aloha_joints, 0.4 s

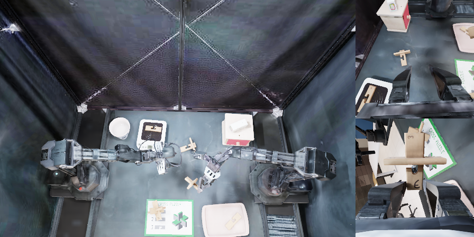R joints -16 -13 37 62 54 -7, -63 -95 205, -59 54 -60, 44 -40 -80, 27. L joints 12 0 39 1 0 0, 93 20 126, 15 -75 -64, -98 -18 -2, 49. Camera -222 7 1257, 43 0 -90, 2 -100 1
[0.207, -0.004, 0.681, 0.020, 0.008, -0.006, 0.75, -0.286, -0.222, 0.648, 1.083, 0.939, -0.119, 0.42]

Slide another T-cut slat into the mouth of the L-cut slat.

[0.285, 0.160, 0.448, -0.026, 0.297, 0.049, 0.76, -0.094, -0.252, 0.599, 0.750, 0.742, 0.371, 0.00]
